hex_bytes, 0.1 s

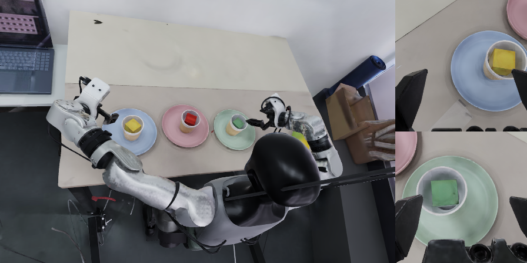R 429 665 463, -44 75 49, 74 0 67, 82. L -92 633 381, 36 70 61, 87 -1 -50, 82. Camera 806, 26 85 46, 96 -29 0

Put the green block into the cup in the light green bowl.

7F78207EA7EC80C810007800800800800800800012
